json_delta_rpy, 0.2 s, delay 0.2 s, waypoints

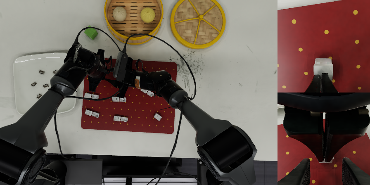R 361 114 36, 16 84 -51, 98 -19 1, 30. L 365 146 30, -2 -1 -100, 98 -18 -1, 0. Camera 267 6 696, 5 0 -100, 3 -100 1

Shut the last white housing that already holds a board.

{"right": {"position": {"x": -1.5, "y": -4.8, "z": 4.7}, "rotation": {"roll": -0.2, "pitch": 0.4, "yaw": 0.0}}, "left": {"position": {"x": 0.4, "y": 0.3, "z": -3.8}, "rotation": {"roll": 0.5, "pitch": -0.7, "yaw": -0.3}}}
